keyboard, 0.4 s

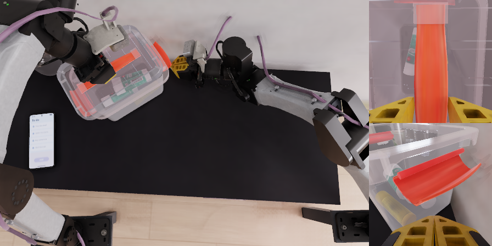R -27 699 333, -97 18 14, 14 1 99, 0. L -184 582 274, 31 95 10, 55 -9 -83, 30. Camera 771, 0 97 23, 100 0 0

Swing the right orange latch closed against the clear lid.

L> x30
